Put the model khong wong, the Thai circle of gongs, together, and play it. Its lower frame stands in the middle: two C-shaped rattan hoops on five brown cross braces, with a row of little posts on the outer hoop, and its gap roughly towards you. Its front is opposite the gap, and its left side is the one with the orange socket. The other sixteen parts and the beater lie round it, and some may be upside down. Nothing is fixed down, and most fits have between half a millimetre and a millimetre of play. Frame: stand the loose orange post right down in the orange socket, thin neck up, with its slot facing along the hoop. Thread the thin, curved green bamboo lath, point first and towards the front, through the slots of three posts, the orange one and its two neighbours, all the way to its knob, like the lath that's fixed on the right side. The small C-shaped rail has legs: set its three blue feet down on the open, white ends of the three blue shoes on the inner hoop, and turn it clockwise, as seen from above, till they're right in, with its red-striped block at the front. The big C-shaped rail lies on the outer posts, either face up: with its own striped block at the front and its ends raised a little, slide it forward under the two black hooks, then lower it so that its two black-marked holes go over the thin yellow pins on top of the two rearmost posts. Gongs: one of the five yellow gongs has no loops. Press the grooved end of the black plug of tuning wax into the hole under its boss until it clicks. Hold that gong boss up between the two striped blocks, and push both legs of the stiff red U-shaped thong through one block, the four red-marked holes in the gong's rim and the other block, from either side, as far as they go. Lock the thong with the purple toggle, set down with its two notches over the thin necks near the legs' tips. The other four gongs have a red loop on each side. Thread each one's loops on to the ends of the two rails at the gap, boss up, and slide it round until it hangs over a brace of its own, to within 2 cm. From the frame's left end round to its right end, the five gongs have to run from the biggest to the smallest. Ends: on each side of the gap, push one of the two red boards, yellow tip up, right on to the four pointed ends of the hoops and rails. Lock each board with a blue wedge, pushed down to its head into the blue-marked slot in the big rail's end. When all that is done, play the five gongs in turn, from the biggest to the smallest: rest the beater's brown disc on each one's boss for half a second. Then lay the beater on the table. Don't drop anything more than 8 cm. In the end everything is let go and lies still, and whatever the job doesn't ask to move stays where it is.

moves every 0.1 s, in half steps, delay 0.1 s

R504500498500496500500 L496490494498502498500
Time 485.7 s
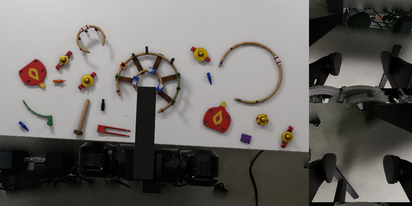C581 R532948247499599511411494545084e535841245 L457948253497600508400497492084e458844245

R502496494 L492490492
R504494492498494500500 L489486484498506500500
R508490492496490500500e509492432 L485482477494508500500
R512486490496488498500e513490421 L479476479496508498500
R511484484498488498500 L479476477496508498500
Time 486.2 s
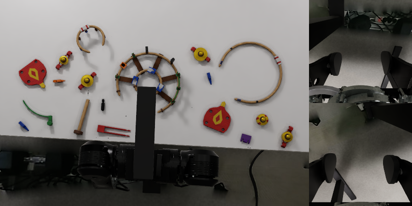C581 R533947250498599512408494540084e536841241 L457945251499600505400499495084e457842236

R511488470494488498500 L479476475496510500500
R511492476494488498500 L481476477496510498500
R508494490498492500500 L487486483496506500500
R510494492498492500500 L484484489498504502500e473488479
R511492488496490498500 L486478493500504500500e469486475
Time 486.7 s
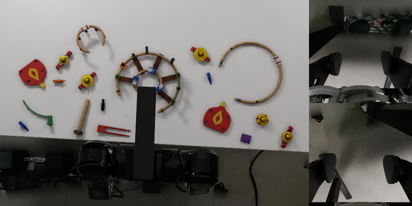C581 R534945247498600508406495533084e538839233 L454940247501600502400501499084e453839227

R511490488496488498500 L478472493500508500500
R511490488496488498500 L473472487
R511490486496488498500 L480472489
R513490485496488498500 L482474489500504500500
R513492485496488498500 L482474489
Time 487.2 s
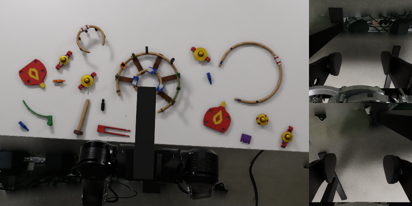C581 R536942245498600506403497524084e541838229 L451934246501600502400501503084e449835221

R515488487498488498500 L478472491
R515484487498488498500e529488479 L478472495
R517482485498488498500e531486479 L478472497502502500500
R519482483496486498500 L478472497e473480481
R519480485496488498500 L478470495
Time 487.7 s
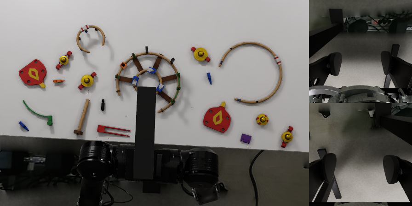C581 R540939244499600504401499514084e546836225 L447926245502600503400502503084e445830215

R515480487496488498500 L478470497502502502500
R517482487498488498500 L482472497
R511488488498492498500 L484482495
R511484488 L482482497
R512478492 L482478499
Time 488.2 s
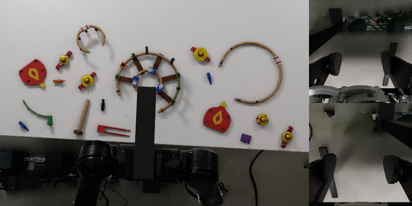C581 R542935243500600502400499508084e550833222 L445921245502600504400502504084e442827211

R518472491502498500500 L480472501502500502500
R519472487 L478472499
R519472485 L480472497502502502500
R517472487500498498500 L480472497
R518470491 L482472497502502502500
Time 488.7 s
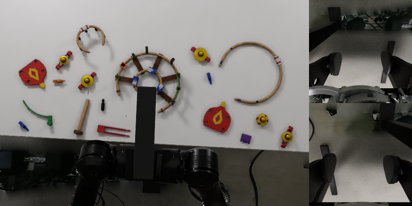C581 R546928242500600504400500505084e554829216 L441914245501600506400501504084e439822208

R514480489 L484480499
R514480491 L484480497502500500500
R514476491500500500500 L484476499
R516470493 L480472499
R518470489502500500500 L482472499502502502500
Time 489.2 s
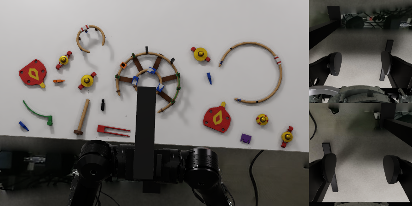C581 R548923242500600505400499505084e557826213 L439909245502600508400502503084e437819205

R518470491 L480472499
R518472489 L482472499502500500500
R518472491502502498500 L482472499504502500500
R514480491 L484480499
R512478490 L486480499
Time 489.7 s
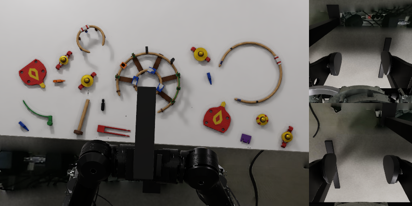C581 R551917241500600508400500505084e560821209 L436903244502600510400501504084e434814203

R514474491 L486474503504500500500
R516470493502500500500 L484470503
R518472493 L482472501504502500500
R516472491 L482472503506502500500
R518470493500500500500 L482472501
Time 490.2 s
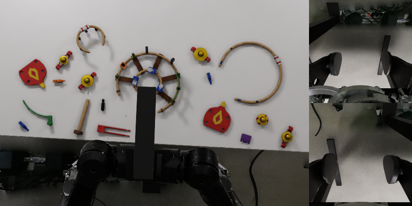C581 R554911241500600509400499506084e563816206 L433897245503599513400502504084e432809201

R518470491502500500500 L484470501504502500500
R514478491 L488478503
R512480490 L486480503506502500466
R512476496502500500500 L488476504508502498466
R516470495 L484472505508502500478
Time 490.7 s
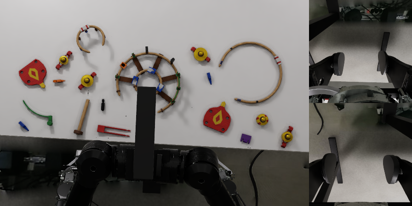C581 R557905241500599511400499506084e566811204 L431892246504598517400503504054e430804199

R516470493502500500500 L484470505506502500500
R516470493504498500500 L486470505508502498500
R516470493 L486470505508502498500e507480488
R514470493502500500500 L484472503506502500500e511484488
R510478494 L488480503
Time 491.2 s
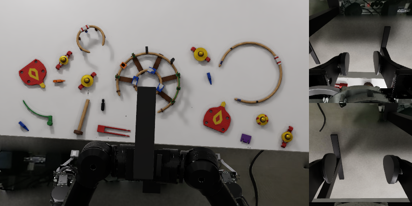C581 R560898241500599514400499506084e569805201 L427885247505597524400504506050e429799197

R510478494502500502500 L492480502506500498500
R510474498506498502500 L492476504508500498500
R514470497506498500500 L486472505508502498500e515488487
R512470494504498502500 L488470504508502498500e521492487
R512470496506498502500 L486472507510498500500
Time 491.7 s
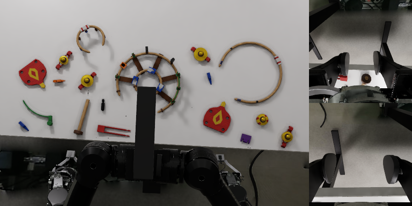C581 R563892241499598519400498505084e571799199 L425879248508595529400506507050e431795195

R514470497506500502500 L490472504508500498500
R514470495504500502500 L488472504508500498500
R510478496 L490478504506500500500e518498491
R508478496504498500466 L492480506506502500500e520504493
R508474498506498502466 L495478512508502498500
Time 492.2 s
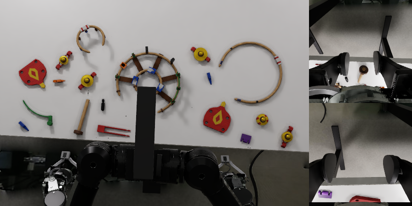C581 R565886242498597524400497505072e573792198 L424873249510594534401507508050e433792193

R512470497508498502478 L493474518510502498500
R512470497506498502500 L493472516510504498500
R512470496506500502500 L493472514510506498500
R512470497506500502500 L491474514510506498500e500494498
R512470497506498502500 L491474516510504498500e502496498
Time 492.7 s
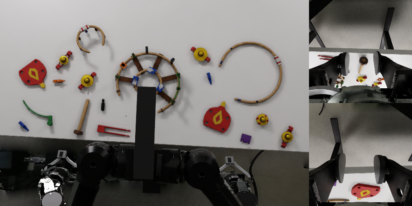C581 R568879243497595531400495504050e574786196 L423867252514590541401510512050e434791193

R508478498e479488481 L493482514506502500500
R506480498504498502500e471494477 L501484518506504500500
R508476504508500502500 L503484522506508498500
R510472506510500502500 L503484526508508498500
R510470506508498502500e461498476 L503484530508510498500
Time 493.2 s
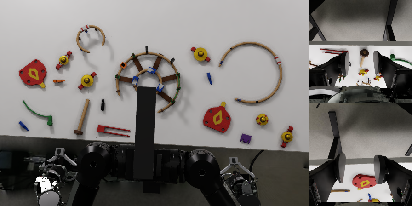C581 R570872245493592538400492501050e569783193 L422863257517587545402511515050e432790193

R510470504508498502500e451508472 L505482530508510498500
R512472507510500500500 L503482532508510500500
R512472507510500500500 L503482530508510500500
R506480504e469510487 L503488522506508498500
R504484510504500500500 L503492524506508498500
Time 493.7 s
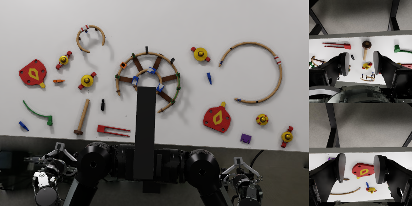C581 R572867246491590543400491498050e564783189 L424859262521585548403511522050e429791195

R501484518508496502500 L505492530506508500500e488514510
R499480528510492502500 L507490534508510500500
R499480526508492502500e494512500 L510488536510512498500
R499480526508492502500e494514500 L508488536508512498500
R501480528510494502500 L508488536508510500500
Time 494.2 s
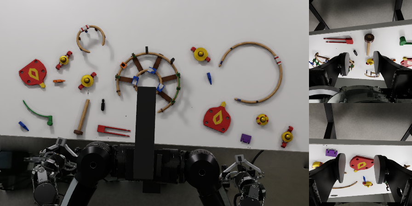C581 R572863251488587548401490492050e563784189 L425858268526582551405512529050e426793197

R501480526508494502500 L510488536508510500500
R501486516506494502500 L505492524504508500500
R497490520504492500500 L505494524504508500500
R495492522504492500500e506514506 L507494528504508500500
R493488532506490502500e510516508 L509490534506508498500
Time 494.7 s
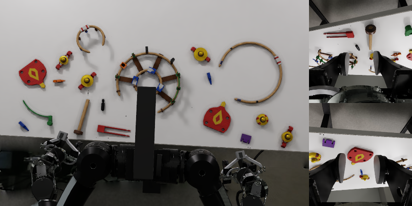C581 R571860256484585551401489487050e564786190 L427856274529580552407511535050e422794200

R495488534508490502500 L511490532508510498500
R495488534508490502500 L511492532506510500500
R493488532506490502500 L511492532506510498500
R493488530506490500500 L511490534506512498500
R495492522506492500500 L507494524506508500500e475496521
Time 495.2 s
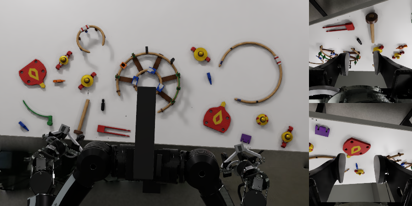C581 R570857263479582554403489479050e567789192 L429853281535577554410510543050e418796204

R495494522504492500500 L509496524504508500500
R495492526504492502500 L513496523504508498500
R493490530506490502500 L515496527504510498500
R493490530506490500500 L515494529506508498500
R491490530506490500500 L515494531506510500500
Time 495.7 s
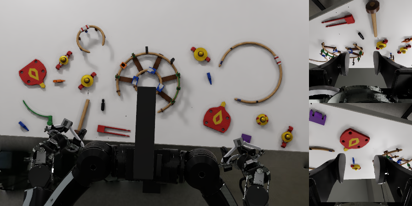C581 R569855269476579556404490473050e571790196 L432852286539574554413510548050e413797209

R491490532506488502500 L515494531506510500500
R491490532506490502500e529498523 L517494531506510498500
R495494522504492502500 L513494523504506498500e475492525
R493496520504492502500 L511498522504506500500e475490527
R491494524504492502500 L517498521504508500500
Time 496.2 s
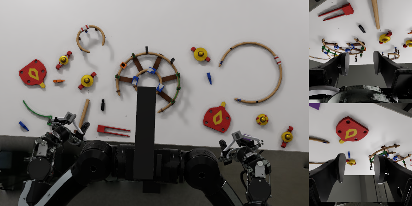C581 R567854276471577557407490465050e576791200 L435851292543572555416509554050e409799214

R489494528506492502500 L521500523504508500500
R489494530506490500500 L521496529506508500500
R489494530506492500500e527496527 L521496529506508500500
R489492530506492500500e531492529 L519498527506508500500e474496539
R489494526504488500500 L519498527506510500500e474492541
